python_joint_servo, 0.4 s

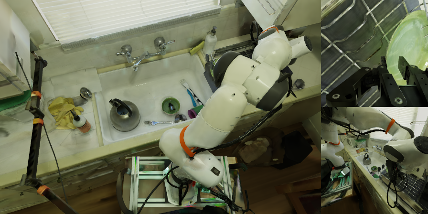R joints -40 30 -5 -98 33 117 -44, 530 -371 126, 24 39 -89, 27 85 45, 27. Camera -174 107 1075, 45 0 -89, 0 -100 0
arm.servo_j([-0.698, 0.529, -0.082, -1.702, 0.579, 2.050, -0.772])
arm.gripper.move(0.027)

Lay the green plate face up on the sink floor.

arm.servo_j([-0.690, 0.574, -0.069, -1.707, 0.598, 2.119, -0.780])
arm.gripper.move(0.025)
